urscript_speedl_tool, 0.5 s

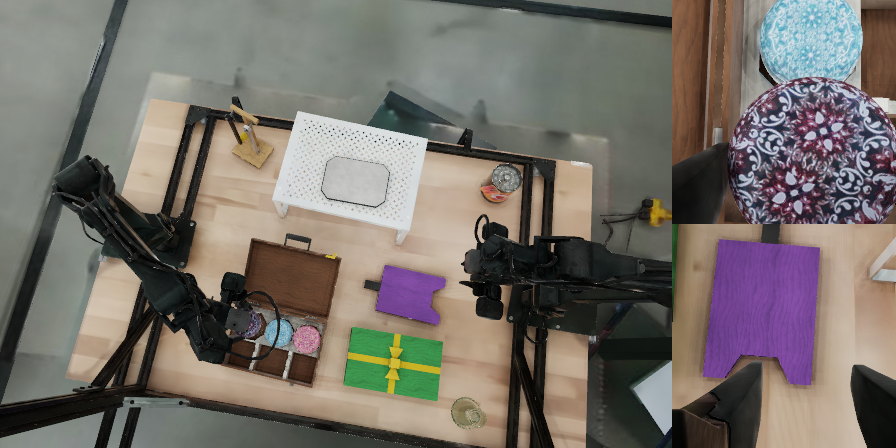R 268 929 156, -46 89 8, 17 0 99, 34. L -206 1041 64, 43 90 -9, -22 0 -98, 61. Camera 1147, 0 96 27, 100 0 0

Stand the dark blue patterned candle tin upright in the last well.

speedl(in_tool([0.000, 0.000, 0.000, 0.00, 0.00, 0.00]), a=5) # right
rq_move(147) # right
speedl(in_tool([-0.008, 0.009, 0.014, 0.00, 0.00, 0.00]), a=5) # left
rq_move(96) # left
